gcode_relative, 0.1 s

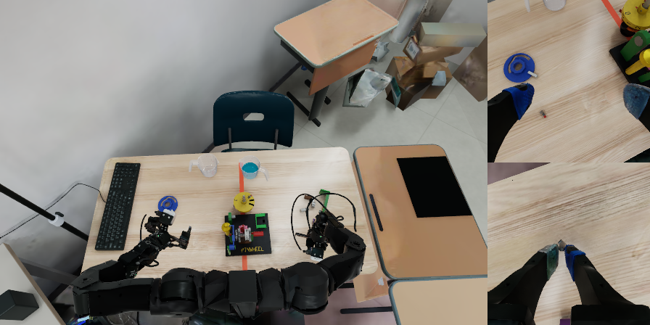R 184 -274 33, -33 11 -94, 28 96 1, 6. L 266 236 200, 67 -31 -67, -43 -90 -1, 91. Camera -87 -10 1242, 50 0 -87, -3 -100 -2

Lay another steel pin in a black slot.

T1 G91 G1 X3.1 Y6.0 Z3.9 A2.3 B-0.7 C-3.9 S0.0
T2 G91 G1 X0.0 Y0.0 Z0.0 A0.0 B0.0 C0.0 S91.8
